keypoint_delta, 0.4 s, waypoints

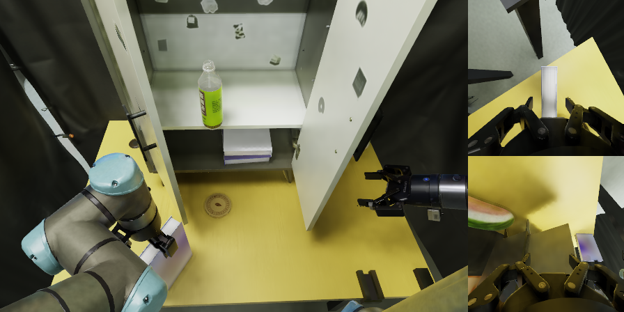R 343 630 393, -73 57 38, -47 0 -88, 88. L -190 680 259, 0 100 1, -86 -1 51, 75. Camera 932, 1 78 62, 100 -1 0

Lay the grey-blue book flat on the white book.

R500500500 L500528500536501477463501520
